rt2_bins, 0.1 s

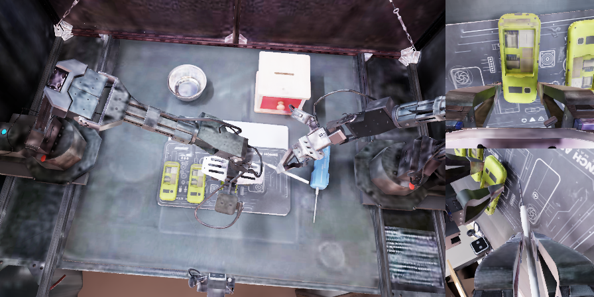R -26 -146 73, -33 71 -62, 31 -55 -78, 7. L -50 -14 39, 0 4 -100, 10 99 4, 46. Camera -293 4 865, 37 1 -93, 7 -100 2

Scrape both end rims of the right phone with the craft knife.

0 128 128 128 128 128 128 255 127 131 128 129 128 170 247
